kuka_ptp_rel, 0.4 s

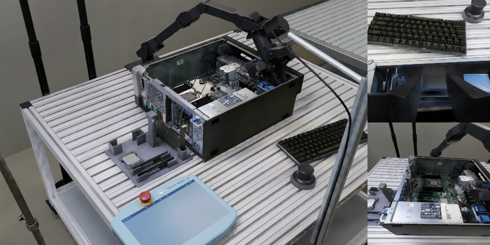R joints 42 138 132 -42 17 17, 499 377 162, 67 21 -71, 31 -95 0, 25. Camera 1538 -273 873, -77 22 -60, 27 96 0

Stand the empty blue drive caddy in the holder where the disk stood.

PTP_REL {A1 0.03, A2 0.57, A3 0.18, A4 0.37, A5 0.01, A6 0.03}
GRIP(26.8)
